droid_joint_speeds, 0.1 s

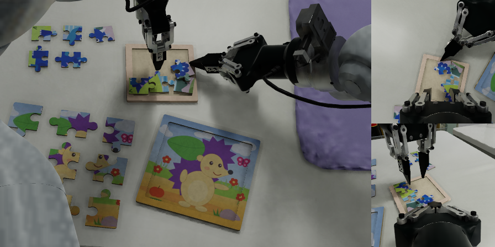R joints -3 59 -51 71 53 -17 -21, 626 48 13, 39 73 -57, 88 -47 0, 0. L joints -34 -75 95 -51 -48 36 64, 619 112 40, -6 -9 -99, -97 -23 8, 36. Camera 6 195 851, 52 -13 -85, -7 -99 11

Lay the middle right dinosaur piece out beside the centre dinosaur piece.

[0.00, 0.00, 0.00, 0.00, 0.00, 0.00, 0.00, 1.00, 0.04, -0.08, -0.05, 0.05, -0.06, 0.09, -0.01, 0.61]
